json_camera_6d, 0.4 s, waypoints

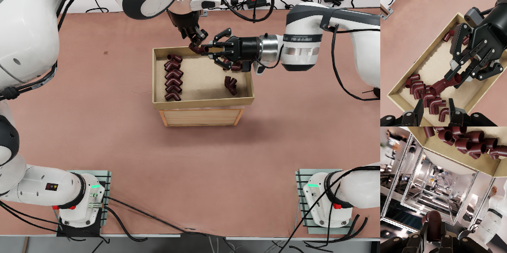R 49 -254 754, -100 2 3, 2 100 7, 22. L -1 -268 696, 10 16 98, 70 69 -18, 40. Camera 1047, -2 -32 -95
{"right": {"position": [0.049, -0.254, 0.754], "rotation": [0.024, -0.068, 0.997, 0.018, 0.998, 0.067], "gripper": 0.022}, "left": {"position": [-0.001, -0.268, 0.696], "rotation": [0.709, -0.704, 0.041, 0.698, 0.693, -0.182], "gripper": 0.040}}

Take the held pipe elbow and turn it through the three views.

{"right": {"position": [0.047, -0.256, 0.755], "rotation": [0.001, -0.791, 0.611, 0.026, 0.611, 0.791], "gripper": 0.000}, "left": {"position": [-0.003, -0.267, 0.695], "rotation": [0.710, -0.703, 0.038, 0.698, 0.696, -0.172], "gripper": 0.040}}
